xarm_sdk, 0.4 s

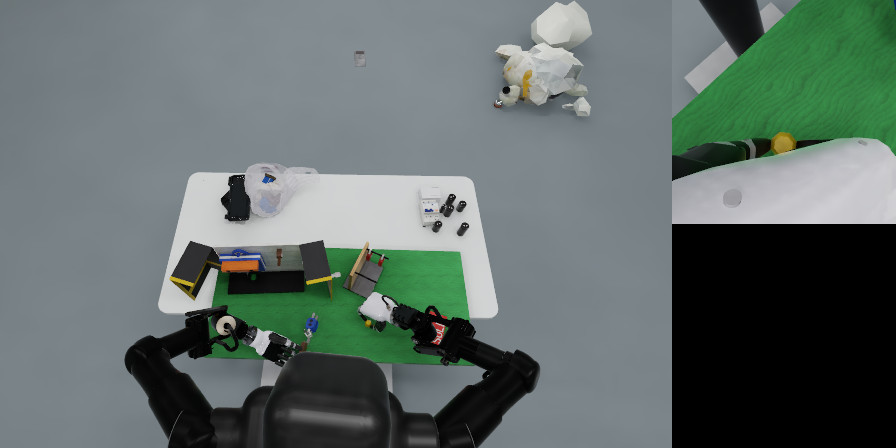R 315 -123 85, -37 34 -86, 70 72 -2, 18, tips -55 116 184, -63 160 203, -63 120 151, -83 124 141, -103 129 132. L 220 81 120, -5 -97 24, -1 -24 -97, 29, tips 36 113 188, 38 179 198, 43 126 147, 64 131 139, 85 135 132. Camera 34 -18 1286, 47 1 -88, 4 -100 1
right.set_servo_cartesian([314.6, -122.7, 84.7, -179.0, -30.4, 135.4])
right.set_gripper_position(168)
right.move_thumb(-55.5, 115.6, 184.1)
right.move_index(-62.9, 160.5, 202.6)
right.move_middle(-63.1, 119.7, 150.6)
right.move_ring(-83.2, 124.5, 140.8)
right.move_little(-103.4, 129.3, 131.8)
left.set_servo_cartesian([220.4, 81.5, 120.2, -76.0, 0.2, 177.3])
left.set_gripper_position(275)
left.move_thumb(35.8, 113.1, 187.8)
left.move_index(38.4, 178.9, 198.3)
left.move_middle(43.0, 126.4, 146.6)
left.move_ring(64.4, 131.3, 139.4)
left.move_little(85.4, 134.8, 132.2)

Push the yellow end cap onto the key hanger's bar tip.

right.set_servo_cartesian([268.5, -46.6, 129.8, -173.5, -32.3, 149.1])
right.set_gripper_position(0)
left.set_servo_cartesian([220.4, 81.5, 120.1, -76.0, 0.3, 177.3])
left.set_gripper_position(0)
left.move_index(38.5, 178.0, 198.3)
left.move_middle(42.9, 126.4, 146.4)
